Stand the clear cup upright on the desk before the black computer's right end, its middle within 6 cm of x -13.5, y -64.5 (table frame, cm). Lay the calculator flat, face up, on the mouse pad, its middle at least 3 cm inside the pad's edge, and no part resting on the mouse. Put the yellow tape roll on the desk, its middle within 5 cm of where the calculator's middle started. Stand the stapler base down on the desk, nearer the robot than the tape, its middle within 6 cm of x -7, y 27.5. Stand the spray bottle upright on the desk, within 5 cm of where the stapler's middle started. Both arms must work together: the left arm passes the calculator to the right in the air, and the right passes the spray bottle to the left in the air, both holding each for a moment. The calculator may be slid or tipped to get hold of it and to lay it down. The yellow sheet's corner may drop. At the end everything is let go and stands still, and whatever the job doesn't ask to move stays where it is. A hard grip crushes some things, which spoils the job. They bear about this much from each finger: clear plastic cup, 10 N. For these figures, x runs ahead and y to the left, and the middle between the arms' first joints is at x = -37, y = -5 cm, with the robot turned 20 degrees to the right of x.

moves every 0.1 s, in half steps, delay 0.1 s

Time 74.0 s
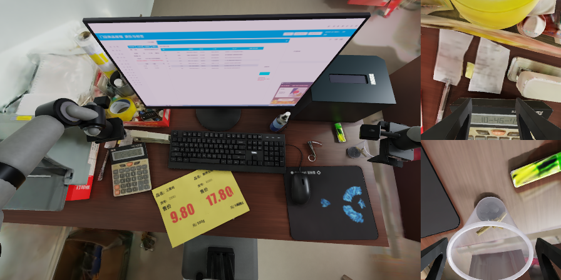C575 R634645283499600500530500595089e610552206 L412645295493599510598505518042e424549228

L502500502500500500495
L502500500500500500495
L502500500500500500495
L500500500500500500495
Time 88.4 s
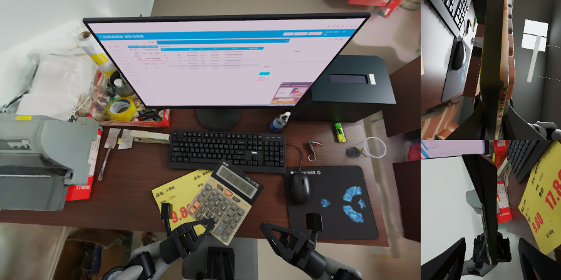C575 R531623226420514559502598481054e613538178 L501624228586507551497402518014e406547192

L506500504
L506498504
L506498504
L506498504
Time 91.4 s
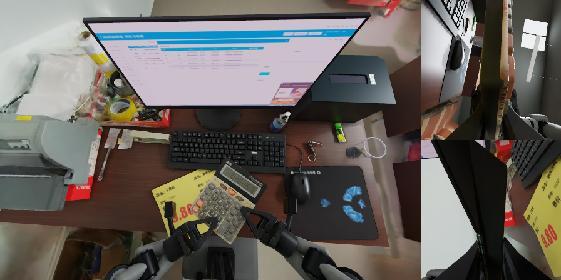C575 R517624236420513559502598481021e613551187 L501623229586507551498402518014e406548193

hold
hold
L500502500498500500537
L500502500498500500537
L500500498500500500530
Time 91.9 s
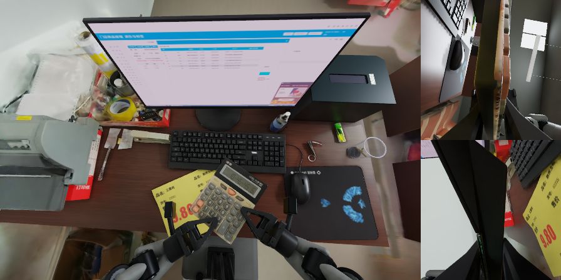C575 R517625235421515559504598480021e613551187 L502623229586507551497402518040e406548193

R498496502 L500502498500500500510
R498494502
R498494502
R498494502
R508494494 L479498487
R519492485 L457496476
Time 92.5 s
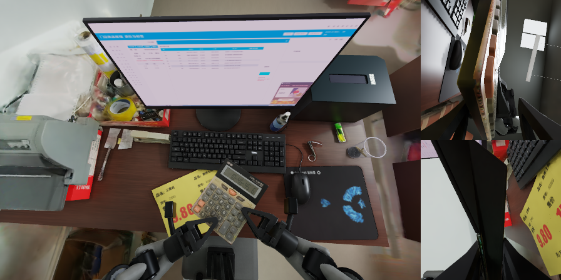C575 R518625236421514559503598481021e613550186 L501622229586505551496402518049e406546191

R537494472 L429500469500504506500
R544494464 L413504472505508512500
R539494470 L414506506517520527500
R533496477 L423508535524532539500
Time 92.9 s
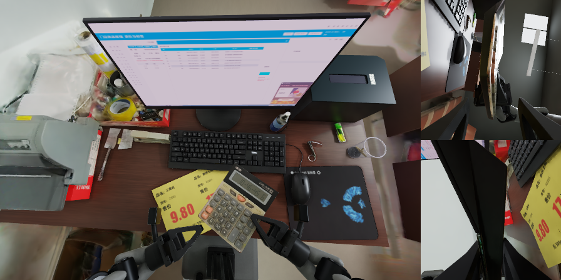C575 R526623230421514560503598481021e613544182 L488623223589510544504401514049e406537188

R539500486 L427506561532538545496
R552506494498498496490 L429510561532538547500
R584512502498498490490 L429514559530540549495
R610512507497500486490 L429510561532540547500
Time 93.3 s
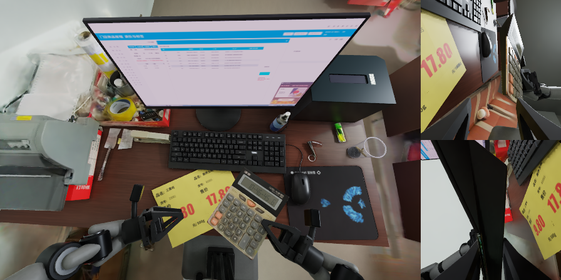C575 R534623229420515558504598481021e612537178 L474624235592531522535407486045e407531187

R624514509495502484490 L431510563532540547500
R626512506495502486490 L433512561530540547500
R626510506497502488490 L433510565532542547495
R626510506495504486490 L433508565532542545495
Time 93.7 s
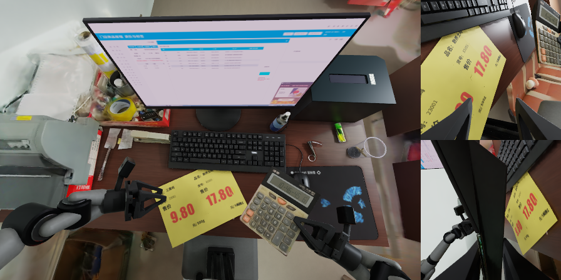C575 R558626230422523558513597479021e611530175 L459626248582557506553430453041e407529189

R624512507495502486490 L433508563530540543495
R624510507495502488490 L435506563530540543500
R626510506495502488490 L433506563530542545500
R622512501495500488490 L435504565532542545500
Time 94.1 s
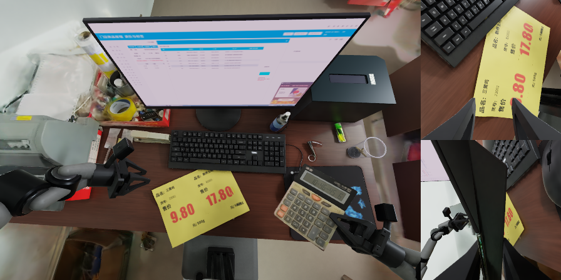C575 R584627233425532559522595477021e611528176 L445629260560580500552461424036e408530193

R618512503495500488490 L435506565532540543495
R616514501493500488490 L437504567532542541495
R608522499493500488490 L435504567532542543495
R602530500496502490490 L437502567532542543500
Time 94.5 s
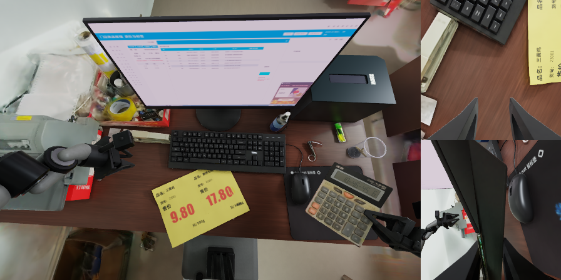C575 R608630234428539558531592475021e613533179 L431631272532595505533493406031e408531197

R560554497496502496490 L437502569532542543500
R526574495 L435500573534542543500
R500574494 L443504579523534533500
R496562498 L450510582511524524500
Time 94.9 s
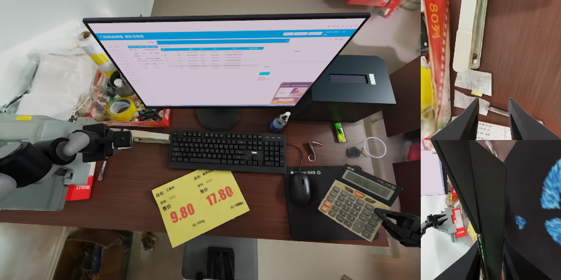C575 R616642234429541557531591473021e614542184 L417631287507598519503519402029e409535203

R504542498 L462518586499516514500
R512528497 L472526581488510505500
R510514498498500496506 L478528583484506501500
R510506496496500492500 L482528585482504499500
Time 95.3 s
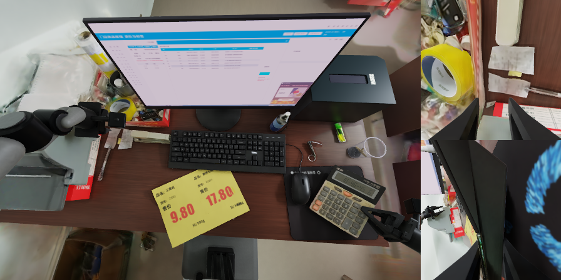C575 R615647234429540557531592474021e615548187 L407633305500599515495515401029e414545216

R510502492494500492514 L491528570482502499500
R514504489494500490511 L500530556486502499500
R512502491494500490521 L511522528492504496500
R512502491492500490514 L518516505496504496500
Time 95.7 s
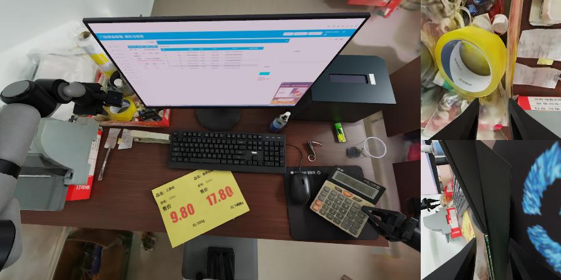C575 R616648234430544556534590472037e615547186 L404636317500600506496506400029e424555230

R512510493487502485517 L508508498
R512516491483502479510
R510520492479502475517 L496502496
R512518495477502471512
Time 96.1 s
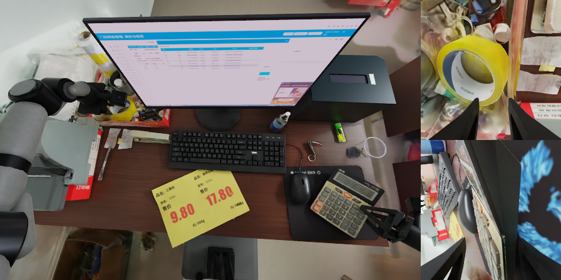C575 R616651233436558551546581464059e614544186 L405637317501600505494505400029e425556232

R518514491481502477511
R523510485485502483505
R531510475487502487500
R535508468490502490500
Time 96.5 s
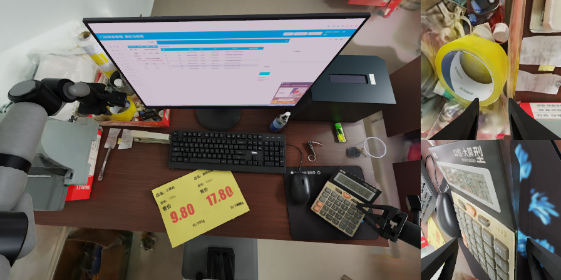C575 R619653232444570545555572457069e614541185 L405637317501600505494505400029e425556232

R537504468492502492500
R540500464492502492500
R540468464496502498500
R538442462500502504500
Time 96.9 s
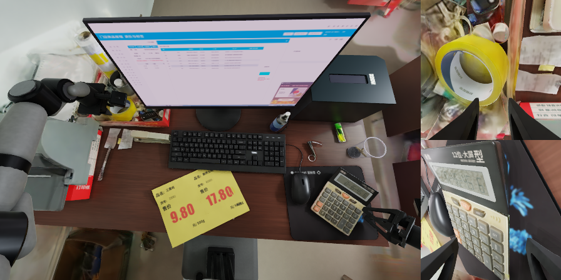C575 R623651228445571544556570456069e614539184 L405637317501600505494505400029e425556232

R541440466502502504500
R537446474502502502500
R523474481
R512492489
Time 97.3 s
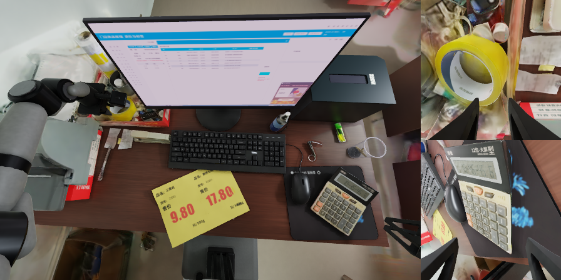C575 R628641224443568546553573457069e613535181 L405637317501600505494505400029e425556232

R508500492
R508500492
R508502492
R506502492
R506502494
R506500496
R504500498
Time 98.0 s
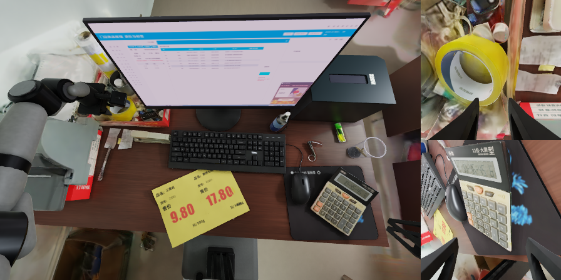C575 R628641224443569545553573456069e613534181 L405637317501600505494505400029e425556232

hold
hold
L500514502500498500500
L502528504500496500500
L508540502
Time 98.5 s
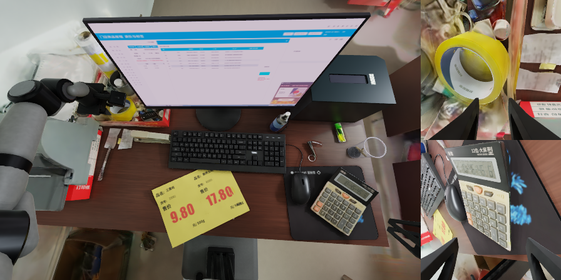C575 R629641224443569545553572456069e613534181 L403639317500600505496505400029e426557232

L514542503
L512534507
L510528506
L510524506
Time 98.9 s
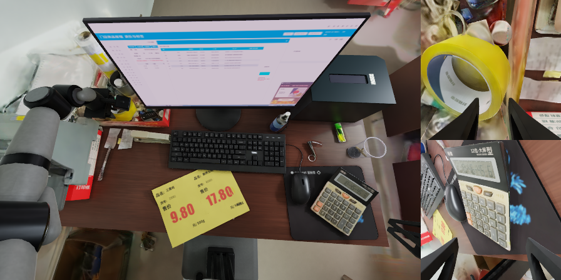C575 R629641223444569545553572456069e613534181 L404646317500600504496504400029e429562234

L508522506
L506514504502500500471
L508506502502500500471
L506500506504500500485
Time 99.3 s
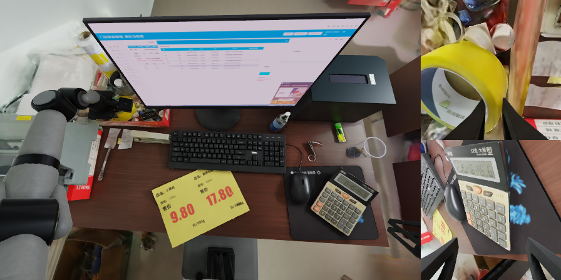C575 R629641223444569545553572456069e613534181 L406649317500600504495504400013e430564235

L500498506504498500488
L498498504502498500488
L498498504502498500488
L500482504
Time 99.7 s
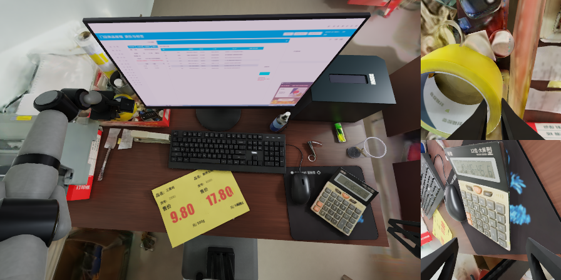C575 R629641223444569545553572456069e613534181 L406649317501600505495505400013e430563234

L500466504
L500446502
L498422508
L494412510
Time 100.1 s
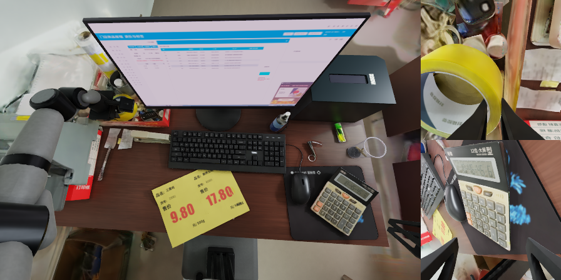C575 R629641223444569545553572456069e613534181 L408643316502600504496504400013e427558233

L492416506
L494432502
L498442502
L498466500
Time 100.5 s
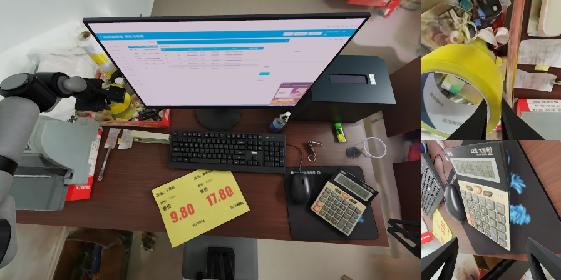C575 R629641223444569545553572456069e613534181 L407630317501600505496505400013e424551230

L498484500e492498492
L498496498
L500496498
L496496496
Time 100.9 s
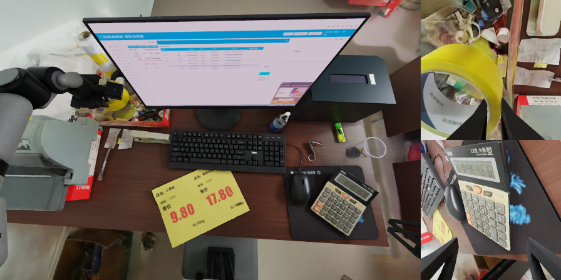C575 R629641223444569545553572456069e613534181 L407628317501600506496506400013e423550229

L496496498
L498494500
L502496500
hold
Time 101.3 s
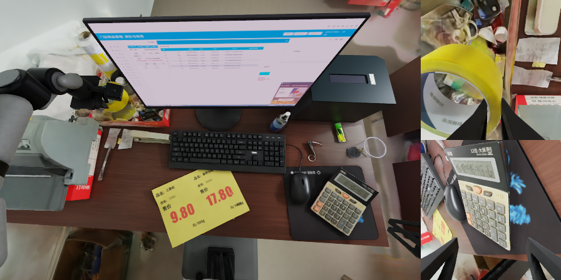C575 R629641223444569545553572456069e613534181 L407628317501600505496505400013e423550229

hold
hold
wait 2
L505502480
L508502458
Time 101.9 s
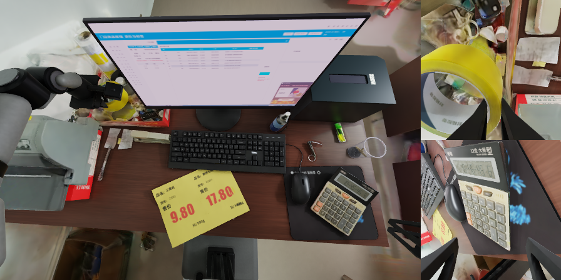C575 R629641223444569545553572456069e613534181 L408628315501600504496504400013e421548226

L509502432504500502490
L506500412506498504490
L510498399506498504490
L508498400506498502490
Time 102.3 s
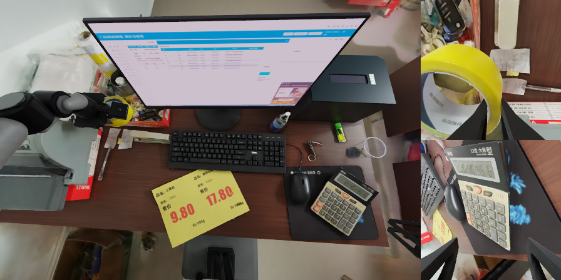C575 R629641223444569545553572456069e613534181 L413630297500600505495505400013e413540213

L512498399
L514498399504498502490
L516500399506498502490
L518500401506498502490
